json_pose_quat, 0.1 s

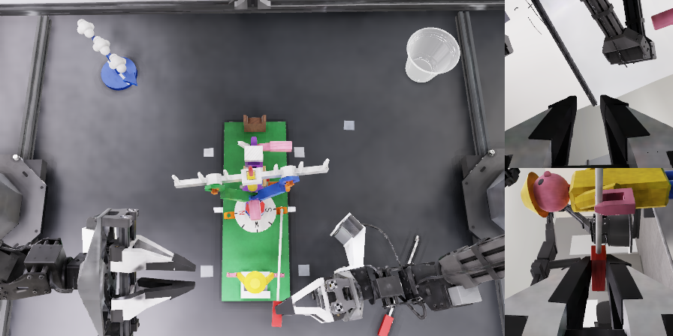R -170 -44 104, -17 99 4, -7 3 -100, 9. L -129 78 270, -3 -100 -5, 90 -5 44, 18. Camera -156 -7 800, 29 1 -96, -1 -100 -1
{"right": {"position": [-0.170, -0.044, 0.104], "rotation": [0.715, -0.693, -0.035, 0.083], "gripper": 0.009}, "left": {"position": [-0.129, 0.078, 0.270], "rotation": [0.579, 0.620, 0.376, -0.372], "gripper": 0.018}}

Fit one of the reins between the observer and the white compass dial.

{"right": {"position": [-0.170, -0.045, 0.091], "rotation": [0.711, -0.698, -0.056, 0.063], "gripper": 0.000}, "left": {"rotation": [0.579, 0.620, 0.376, -0.373]}}
